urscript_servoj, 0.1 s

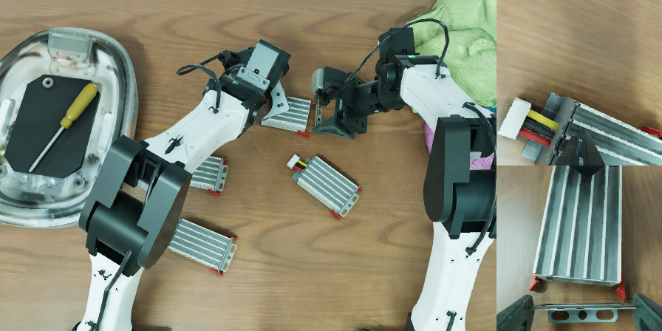R joints 3 131 92 -43 -43 -78, 446 -120 31, 9 69 -71, 99 -12 0, 64. L joints -32 126 91 -26 -3 -48, 464 -12 46, 46 -20 -86, 24 -91 34, 3. Camera 30 27 906, 33 -1 -94, 0 -100 1
servoj([0.0446, 2.2812, 1.5998, -0.7442, -0.7561, -1.3586]) # right
rq_move(75) # right
servoj([-0.5520, 2.2015, 1.5962, -0.4549, -0.0501, -0.8306]) # left
rq_move(247) # left

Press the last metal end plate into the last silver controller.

servoj([0.0608, 2.2635, 1.5663, -0.7331, -0.7541, -1.3408]) # right
rq_move(114) # right
servoj([-0.5588, 2.2160, 1.5968, -0.4514, -0.0306, -0.8294]) # left
rq_move(245) # left
